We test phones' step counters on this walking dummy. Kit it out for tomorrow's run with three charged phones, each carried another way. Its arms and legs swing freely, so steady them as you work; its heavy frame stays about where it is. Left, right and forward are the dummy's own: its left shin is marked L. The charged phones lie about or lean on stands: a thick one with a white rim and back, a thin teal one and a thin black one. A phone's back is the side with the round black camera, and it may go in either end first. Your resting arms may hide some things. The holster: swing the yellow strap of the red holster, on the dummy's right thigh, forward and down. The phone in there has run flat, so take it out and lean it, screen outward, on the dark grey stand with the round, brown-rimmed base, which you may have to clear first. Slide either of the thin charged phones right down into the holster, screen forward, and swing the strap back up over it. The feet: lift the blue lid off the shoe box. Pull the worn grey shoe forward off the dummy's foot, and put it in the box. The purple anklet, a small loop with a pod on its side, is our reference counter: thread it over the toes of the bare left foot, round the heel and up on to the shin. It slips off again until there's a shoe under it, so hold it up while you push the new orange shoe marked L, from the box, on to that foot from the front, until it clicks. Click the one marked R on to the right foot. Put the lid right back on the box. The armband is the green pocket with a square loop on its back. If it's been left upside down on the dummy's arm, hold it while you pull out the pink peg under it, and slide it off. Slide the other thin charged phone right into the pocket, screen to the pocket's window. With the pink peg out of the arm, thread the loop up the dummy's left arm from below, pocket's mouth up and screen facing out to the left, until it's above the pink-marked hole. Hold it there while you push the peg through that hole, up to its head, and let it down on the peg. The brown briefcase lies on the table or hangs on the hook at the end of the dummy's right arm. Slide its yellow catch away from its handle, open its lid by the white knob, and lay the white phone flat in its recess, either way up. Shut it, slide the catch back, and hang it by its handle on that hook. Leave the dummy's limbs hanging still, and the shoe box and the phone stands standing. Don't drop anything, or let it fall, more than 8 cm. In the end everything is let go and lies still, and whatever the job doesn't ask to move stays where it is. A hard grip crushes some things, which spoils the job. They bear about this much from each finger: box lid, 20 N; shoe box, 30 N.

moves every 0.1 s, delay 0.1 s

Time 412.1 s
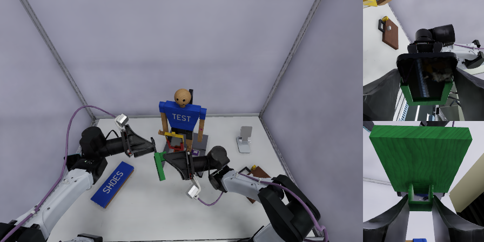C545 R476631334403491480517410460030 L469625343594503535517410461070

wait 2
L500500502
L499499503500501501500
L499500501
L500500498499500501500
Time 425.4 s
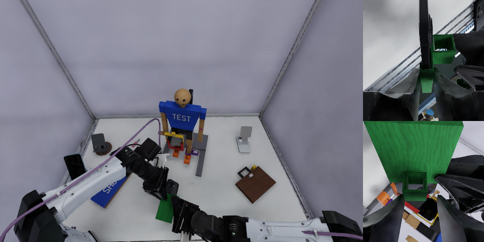C545 R488664309424547545444417492046 L479666311553584489579447470016

R537503490487505503488 L501499502
R540510492482507504491 L504498504505503496490
R539513493479507507500 L505496505508507494490
R534518495476507507500 L508494506512512491490
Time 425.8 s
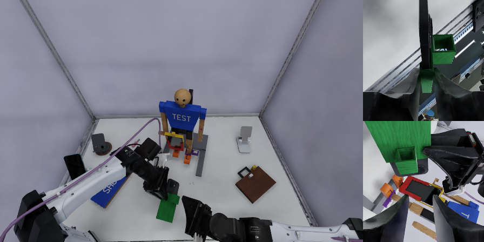C545 R498657306420541545455411501034 L480665311554584490579446469016

R530523495475506507500 L509492506515516488490
R527522497474506508500 L511490506517519486490
R523519496474505509500 L512489506518520485490
R519517497473505510500 L512489505518521484490
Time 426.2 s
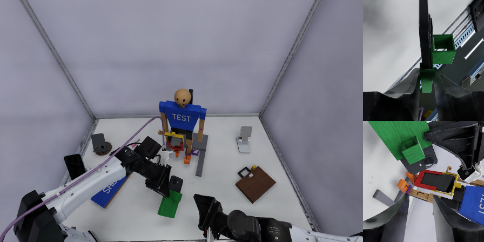C545 R508656307418538544469407522034 L482664314559580494570445455016

R515516497473504511500 L512490504519522484490
R511515498473503512500 L511490504519522484490
R508514498473502512500 L511491504519522484490
R505512497473501513500 L510492504518522484490
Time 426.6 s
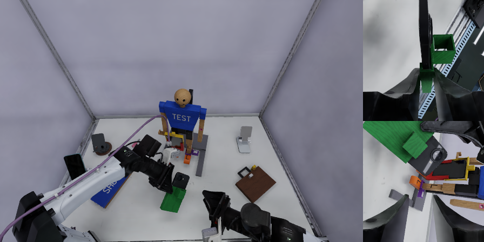C545 R514654310417533545488410543034 L486662317568574495553447435016

R503511497473500514500 L510493504518522484490
R501508496474500516500 L509493505518522484490
R500506496474500517500 L509494505519521484490
R499504496474500517500 L510495506518521485490
